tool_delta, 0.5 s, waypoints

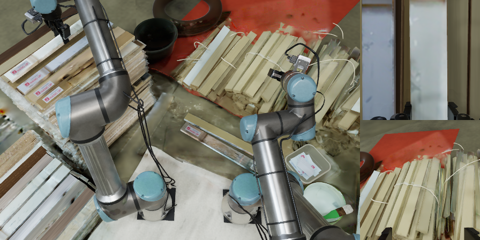R 373 972 801, 15 70 70, 92 15 -36, 88. L -483 937 991, 0 100 0, -77 0 63, 45. Camera 1418, -2 84 54, 100 2 0

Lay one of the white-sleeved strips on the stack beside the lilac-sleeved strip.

L502478511500500500460
